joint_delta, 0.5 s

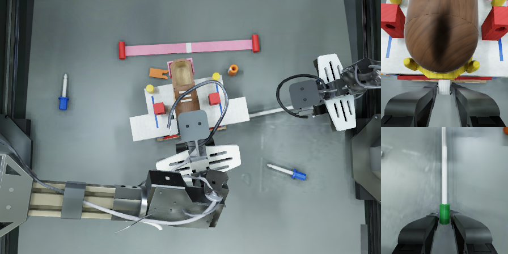R joints -45 -12 57 22 39 -71, 125 -269 33, -9 24 -97, 98 20 -5, 15. L joints -7 34 -15 29 83 -117, 40 -8 75, 50 11 -86, 21 -98 0, 16. Camera 24 -4 714, 7 0 -100, 0 -100 -1

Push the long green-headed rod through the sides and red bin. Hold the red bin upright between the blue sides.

R523487499484491542485 L503482514497484517484
